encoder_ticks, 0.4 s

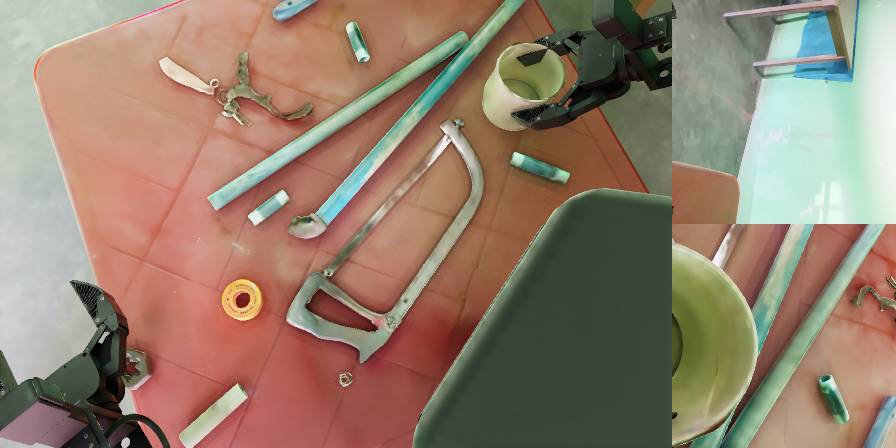R joints 55 -24 -45 -126 -15 25 53, 251 -438 100, 60 35 -72, 51 -86 0, 93. L joints 19 13 3 -137 14 38 -1, 487 229 211, 96 -14 -25, -14 -99 -1, 108. Camera 169 61 836, 18 -21 -96, -75 -66 0
2672,1773,1531,618,1872,2333,2647,93,2263,2201,2081,491,2202,2477,2035,108

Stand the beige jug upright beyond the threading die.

2673,1771,1538,604,1873,2345,2641,69,2263,2201,2081,491,2202,2477,2035,108
